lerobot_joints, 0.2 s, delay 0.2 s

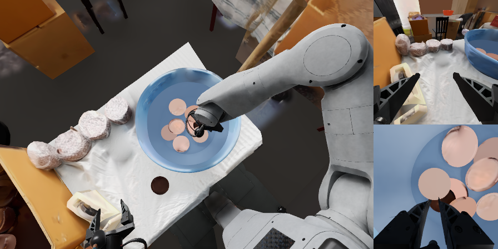R joints -160 63 119 -101 45 23 31, 370 -170 34, 0 -1 -100, 95 31 0, 23. L joints 119 -82 -125 -134 7 48 -55, 354 296 168, 77 -24 -59, -29 -96 1, 82. Camera 268 23 831, 20 -17 -97, -65 -76 0
{"right_j1.pos": -160.1, "right_j2.pos": 62.9, "right_j3.pos": 118.8, "right_j4.pos": -101.3, "right_j5.pos": 45.1, "right_j6.pos": 22.9, "right_j7.pos": 31.4, "right_grip.pos": 28, "left_j1.pos": 118.5, "left_j2.pos": -82.2, "left_j3.pos": -125.2, "left_j4.pos": -134.0, "left_j5.pos": 6.8, "left_j6.pos": 48.3, "left_j7.pos": -55.3, "left_grip.pos": 100}

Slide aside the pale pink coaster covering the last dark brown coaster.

{"right_j1.pos": -155.2, "right_j2.pos": 63.7, "right_j3.pos": 119.7, "right_j4.pos": -103.9, "right_j5.pos": 43.6, "right_j6.pos": 21.1, "right_j7.pos": 35.0, "right_grip.pos": 26, "left_j1.pos": 118.5, "left_j2.pos": -82.2, "left_j3.pos": -125.2, "left_j4.pos": -134.0, "left_j5.pos": 6.8, "left_j6.pos": 48.3, "left_j7.pos": -55.3, "left_grip.pos": 100}
